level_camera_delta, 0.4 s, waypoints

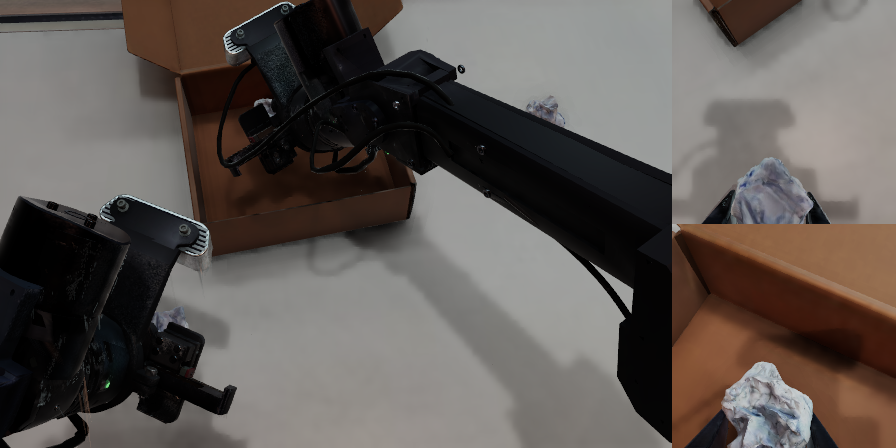R -57 554 463, -43 73 54, 79 0 62, 38. L -130 500 207, 21 86 47, 92 0 -40, 30. Camera 600, 0 85 53, 100 0 0

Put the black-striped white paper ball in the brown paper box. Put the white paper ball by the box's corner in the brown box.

R487512507501500500493 L500500500500500500493
